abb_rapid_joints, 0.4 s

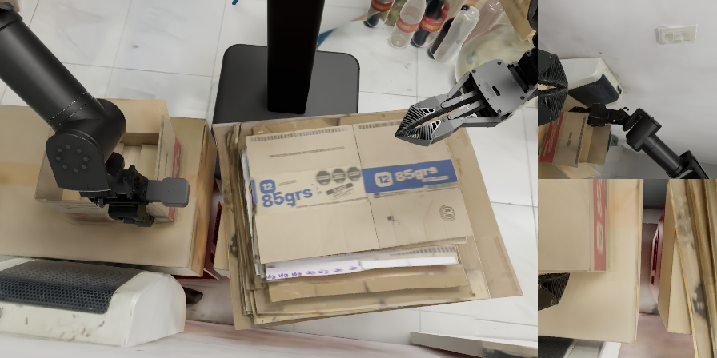R joints -78 -43 120 -87 -23 33 38, 422 -280 75, -1 1 -100, 100 8 -1, 2. L joints 40 41 31 -136 38 16 -54, 327 183 406, 44 -87 -24, -89 -45 1, 0. Camera 605 10 944, -32 -3 -95, -10 99 0
T_ROB_R: MoveAbsJ [-78.4,-42.9,119.9,-86.7,-23.4,32.9,37.5], vmax, fine, tool0;
T_ROB_R: g_MoveTo 2.4;
T_ROB_L: MoveAbsJ [39.8,40.7,30.5,-135.5,38.1,16.1,-53.7], vmax, fine, tool0;
T_ROB_L: g_MoveTo 0.0;

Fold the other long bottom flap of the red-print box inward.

T_ROB_R: MoveAbsJ [-76.8,-41.8,119.7,-84.4,-23.4,31.8,36.9], vmax, fine, tool0;
T_ROB_R: g_MoveTo 0.0;
